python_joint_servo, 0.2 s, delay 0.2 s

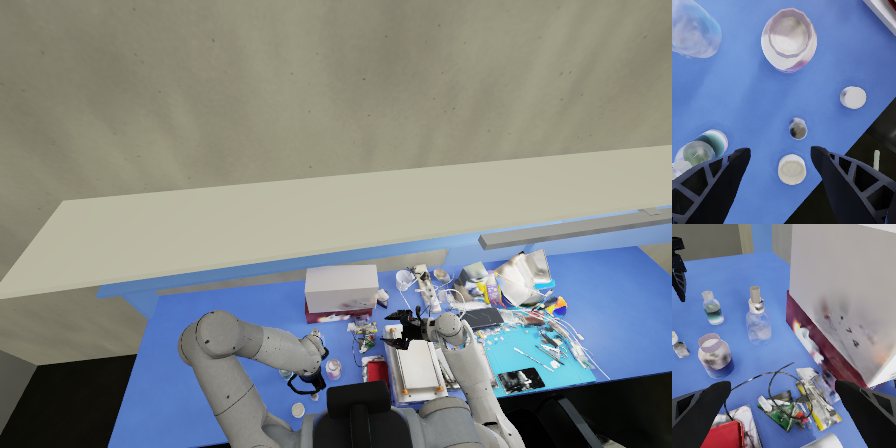R joints -99 -51 100 -113 10 26 70, 366 -167 212, 33 78 -53, 92 -39 0, 82. L joints -38 -65 61 -132 -132 31 25, 249 132 151, 1 1 -100, -79 -61 -1, 49. Camera -72 34 1288, 69 -5 -73, -11 -99 -4
right.servo_j([-1.730, -0.883, 1.746, -1.973, 0.177, 0.460, 1.227])
right.gripper.move(0.082)
left.servo_j([-0.656, -1.127, 1.073, -2.299, -2.311, 0.535, 0.440])
left.gripper.move(0.049)

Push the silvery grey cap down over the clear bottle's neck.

left.servo_j([-0.388, -1.172, 1.096, -2.239, -2.219, 0.380, 0.542])
left.gripper.move(0.048)
